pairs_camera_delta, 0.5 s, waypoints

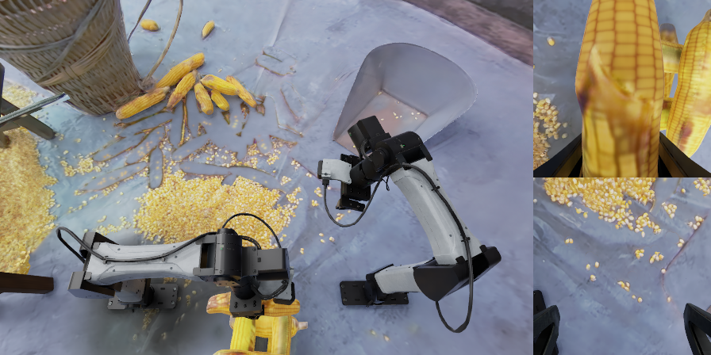R 199 33 758, -27 37 89, 13 -90 41, 98. L -27 291 648, 17 72 68, 0 69 -73, 52. Camera 930, 1 -50 -87

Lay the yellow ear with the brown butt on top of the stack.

R: position x=+0 y=-7 z=+2 rotation rx=-0.2 ry=-1.7 rz=-0.7 grip=+1 | L: position x=+22 y=+32 z=-11 rotation rx=-2.2 ry=+5.0 rz=+2.6 grip=-40
